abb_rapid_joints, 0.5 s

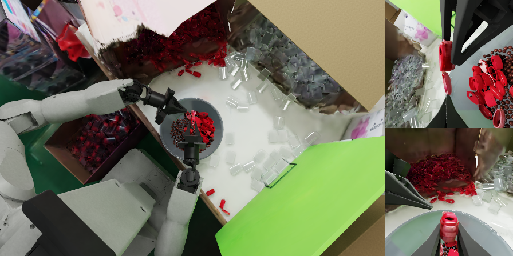R joints 14 -13 22 120 -2 -24 16, 474 23 202, 74 63 -22, 65 -76 2, 18. L joints 2 46 -26 -112 -9 -12 35, 490 86 193, 39 -86 -32, -71 -6 -70, 0. Camera 385 -68 1225, 7 8 -99, 68 -74 -1
T_ROB_R: MoveAbsJ [14.0,-12.9,21.9,120.2,-1.7,-24.3,16.2], vmax, fine, tool0;
T_ROB_R: g_MoveTo 18.4;
T_ROB_L: MoveAbsJ [1.5,45.7,-25.9,-112.2,-8.8,-12.3,34.6], vmax, fine, tool0;
T_ROB_L: g_MoveTo 0.0;

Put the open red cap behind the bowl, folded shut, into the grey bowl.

T_ROB_R: MoveAbsJ [13.3,-7.4,20.4,119.4,-5.2,-30.1,14.1], vmax, fine, tool0;
T_ROB_R: g_MoveTo 5.8;
T_ROB_L: MoveAbsJ [-3.0,42.6,-24.4,-112.0,-12.0,-12.0,27.4], vmax, fine, tool0;
